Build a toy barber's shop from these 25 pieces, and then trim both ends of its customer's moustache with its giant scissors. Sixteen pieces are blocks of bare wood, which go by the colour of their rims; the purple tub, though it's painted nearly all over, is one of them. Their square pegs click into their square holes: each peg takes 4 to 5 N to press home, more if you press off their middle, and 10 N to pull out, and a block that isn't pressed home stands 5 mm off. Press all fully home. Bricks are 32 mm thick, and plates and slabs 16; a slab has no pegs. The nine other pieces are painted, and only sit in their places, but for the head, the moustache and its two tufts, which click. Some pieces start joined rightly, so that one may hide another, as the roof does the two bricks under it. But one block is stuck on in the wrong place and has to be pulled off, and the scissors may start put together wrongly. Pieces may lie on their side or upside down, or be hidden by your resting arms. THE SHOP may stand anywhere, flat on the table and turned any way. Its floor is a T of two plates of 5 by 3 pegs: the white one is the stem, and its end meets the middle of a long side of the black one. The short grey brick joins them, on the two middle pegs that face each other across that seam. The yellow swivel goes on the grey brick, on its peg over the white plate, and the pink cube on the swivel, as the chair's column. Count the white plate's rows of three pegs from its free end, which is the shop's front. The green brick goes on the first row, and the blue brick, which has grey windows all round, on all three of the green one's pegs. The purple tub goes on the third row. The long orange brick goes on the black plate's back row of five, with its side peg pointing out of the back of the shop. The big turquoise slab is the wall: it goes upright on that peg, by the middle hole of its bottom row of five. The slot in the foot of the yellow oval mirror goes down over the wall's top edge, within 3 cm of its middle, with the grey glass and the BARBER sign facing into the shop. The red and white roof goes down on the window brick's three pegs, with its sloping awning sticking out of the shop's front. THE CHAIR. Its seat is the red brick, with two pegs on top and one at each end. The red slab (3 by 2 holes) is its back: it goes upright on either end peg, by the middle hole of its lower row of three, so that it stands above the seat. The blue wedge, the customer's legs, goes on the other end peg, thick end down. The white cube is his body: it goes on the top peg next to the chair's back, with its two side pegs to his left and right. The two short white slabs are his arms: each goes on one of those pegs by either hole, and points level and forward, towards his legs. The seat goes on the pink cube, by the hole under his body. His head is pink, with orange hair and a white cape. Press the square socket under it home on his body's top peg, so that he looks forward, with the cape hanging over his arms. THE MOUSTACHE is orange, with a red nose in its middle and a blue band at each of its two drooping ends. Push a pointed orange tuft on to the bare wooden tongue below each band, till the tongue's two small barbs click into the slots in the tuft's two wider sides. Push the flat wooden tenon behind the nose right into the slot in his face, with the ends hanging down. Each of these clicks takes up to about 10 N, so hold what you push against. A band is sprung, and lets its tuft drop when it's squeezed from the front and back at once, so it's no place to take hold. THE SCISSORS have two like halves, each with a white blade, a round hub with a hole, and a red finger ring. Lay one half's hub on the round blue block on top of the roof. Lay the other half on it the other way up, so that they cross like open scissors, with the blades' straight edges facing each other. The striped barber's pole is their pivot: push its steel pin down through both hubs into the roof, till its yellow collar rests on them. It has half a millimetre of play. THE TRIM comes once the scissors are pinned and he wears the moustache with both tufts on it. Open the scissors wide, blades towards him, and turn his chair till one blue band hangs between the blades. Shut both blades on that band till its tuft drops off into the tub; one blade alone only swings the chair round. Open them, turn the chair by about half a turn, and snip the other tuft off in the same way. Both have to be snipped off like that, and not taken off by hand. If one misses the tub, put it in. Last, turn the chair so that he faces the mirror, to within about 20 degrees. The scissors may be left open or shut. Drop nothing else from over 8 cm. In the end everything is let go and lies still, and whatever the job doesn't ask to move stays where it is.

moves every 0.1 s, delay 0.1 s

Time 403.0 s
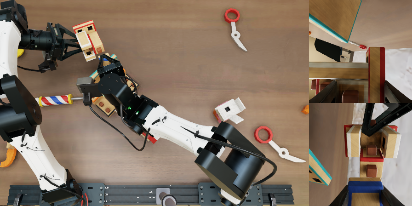C572 R465677342458530586491405529031 L446683358582553520460528587047

R496500506502499501490
R496499506
R495498506
R495497506501499502490
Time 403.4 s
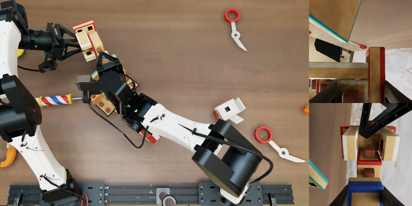C572 R464677344457528586492404528031 L446683358582553520460528587047

R496498504
R498499503
R498500502
R499501501
